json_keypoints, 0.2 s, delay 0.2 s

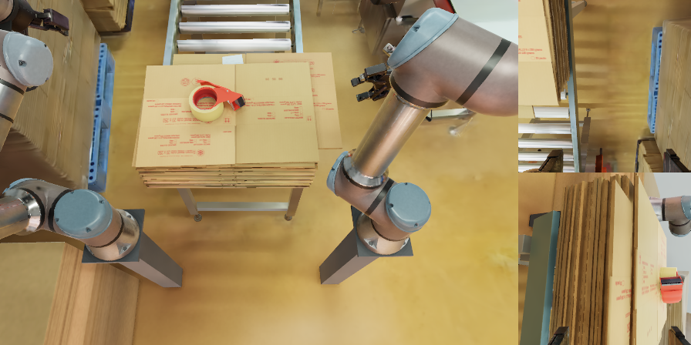R 403 -336 1003, -8 90 -42, -6 42 91, 87. L 379 463 1274, 49 0 -87, 0 100 0, 88. Camera -287 -17 1898, 42 -2 -91, -2 -100 1
{"right": {"points": [411.8, -444.0, 1053.8, 406.0, -358.4, 954.2, 399.5, -313.1, 1051.5]}, "left": {"points": [320.7, 462.7, 1378.9, 379.0, 516.9, 1274.2, 379.4, 409.4, 1274.0]}}

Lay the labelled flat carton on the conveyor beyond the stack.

{"right": {"points": [411.2, -438.2, 1039.4, 402.9, -347.5, 944.5, 399.0, -307.3, 1044.2]}}
